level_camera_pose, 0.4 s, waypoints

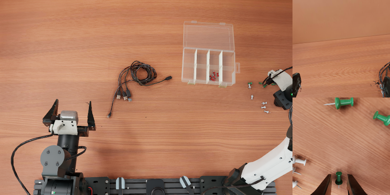R 473 866 249, -1 100 -2, 87 1 49, 19. L -224 708 199, 2 9 100, 99 13 -3, 93. Camera 881, -1 96 30, 100 1 0
R618716312499600498587501549019 L444677300502509600599513497093

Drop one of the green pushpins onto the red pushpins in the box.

R617712313500600499587501549000
